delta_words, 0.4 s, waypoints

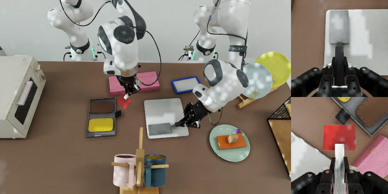R -58 740 571, 0 100 7, -72 -4 69, 15. L 198 836 465, -48 88 -5, -9 1 100, 19. Camera 894, 2 81 59, 100 -3 0

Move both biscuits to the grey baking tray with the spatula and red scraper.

R right 70 down 20 near 10 tipnear 13 ccw 15 tipleft 8 close 15 L left 10 down 10 near 8 tipleft 1 close 19
